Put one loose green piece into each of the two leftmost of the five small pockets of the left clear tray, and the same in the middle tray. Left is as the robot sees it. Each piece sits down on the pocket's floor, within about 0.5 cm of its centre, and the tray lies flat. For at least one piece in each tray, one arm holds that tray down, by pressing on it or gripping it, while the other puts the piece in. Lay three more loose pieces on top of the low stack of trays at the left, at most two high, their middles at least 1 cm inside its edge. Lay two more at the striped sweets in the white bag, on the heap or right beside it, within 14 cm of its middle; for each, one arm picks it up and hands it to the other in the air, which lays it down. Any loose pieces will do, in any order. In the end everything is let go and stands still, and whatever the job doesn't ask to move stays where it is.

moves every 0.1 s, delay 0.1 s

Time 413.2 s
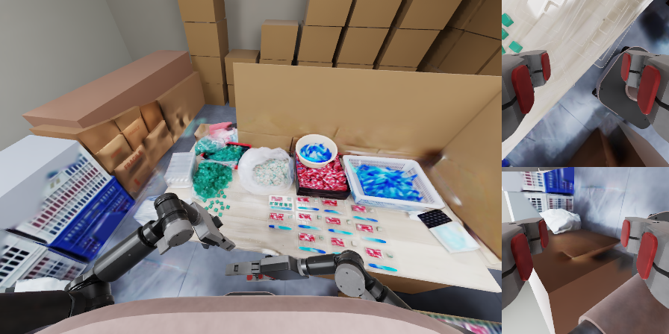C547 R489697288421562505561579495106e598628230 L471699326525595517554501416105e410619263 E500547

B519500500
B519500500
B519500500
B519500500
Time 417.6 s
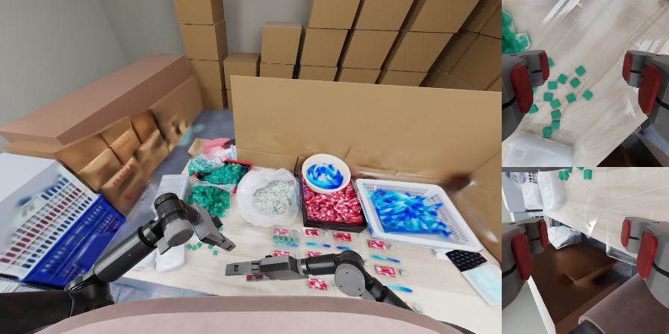C547 R491691286421562505561579495106e600622228 L474693324525595517554501416105e413612262 E500547

hold
hold
hold
hold
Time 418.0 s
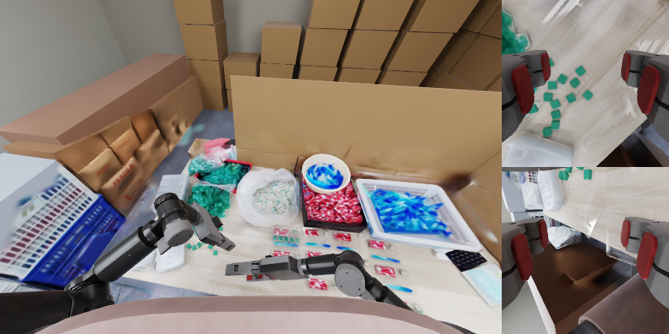C547 R491691286421562505561579495106e600622228 L474693324525595517554501416105e413612262 E500547

hold
hold
hold
hold
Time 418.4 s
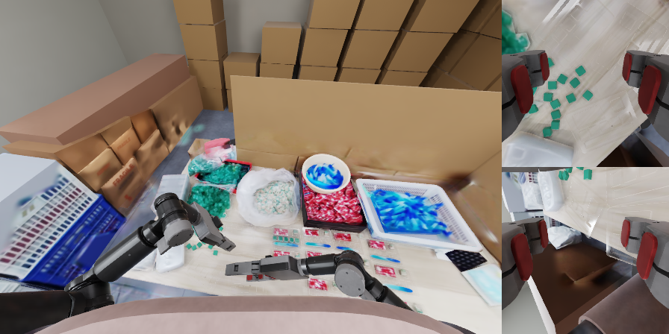C547 R491691286421562505561579495106e600622228 L474693324525595517554501416105e413612262 E500547

hold
hold
hold
hold
